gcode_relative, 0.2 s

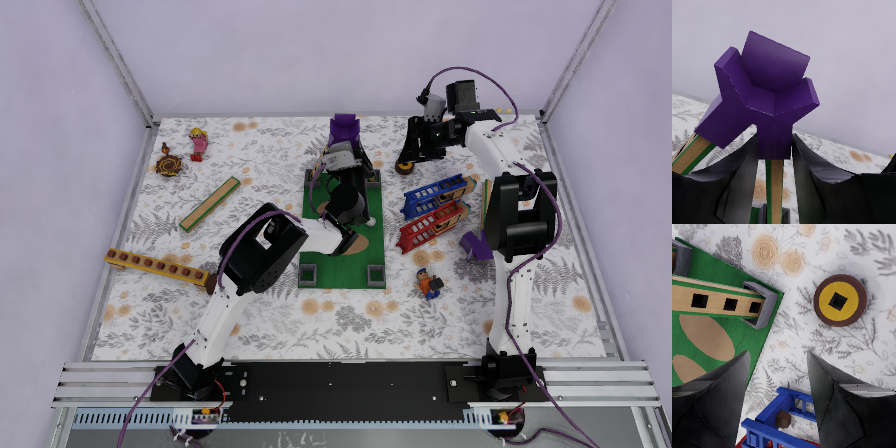R 521 -154 101, 41 59 -70, 37 -81 -46, 44. L 501 -15 173, 96 10 26, 0 -93 36, 25. Camera -169 11 944, 51 1 -86, 1 -100 -1

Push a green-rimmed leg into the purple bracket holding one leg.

T1 G91 G1 X0.0 Y0.0 Z0.0 A0.0 B0.0 C0.0 S45.0
T2 G91 G1 X-0.4 Y0.8 Z-1.4 A-0.1 B0.2 C0.1 S0.0
